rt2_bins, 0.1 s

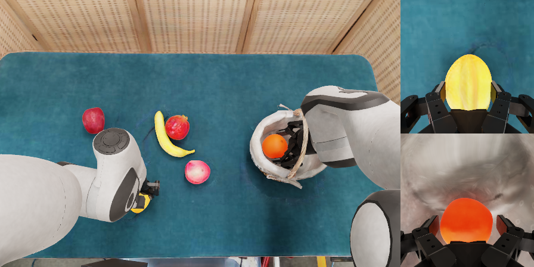R 480 -216 49, 7 52 -85, -99 14 0, 85. L 282 187 43, -17 -2 -99, -8 100 0, 62. Camera 175 11 884, 36 2 -93, 12 -99 2

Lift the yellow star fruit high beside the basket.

0 128 128 128 127 128 128 0 128 128 128 128 128 128 189
